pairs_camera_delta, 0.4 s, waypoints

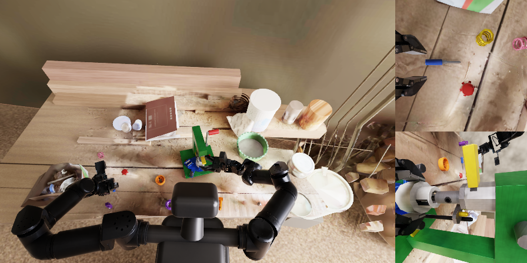R 27 192 1297, -94 -8 34, 27 -79 55, 56. L -494 323 1215, -10 32 94, 95 -25 19, 41. Camera 1276, 2 -56 -83

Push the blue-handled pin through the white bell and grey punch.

R: position x=+0 y=+0 z=+0 grip=-14 | L: position x=-12 y=+27 z=+53 rotation rx=-0.6 ry=-0.5 rz=-0.9 grip=-1
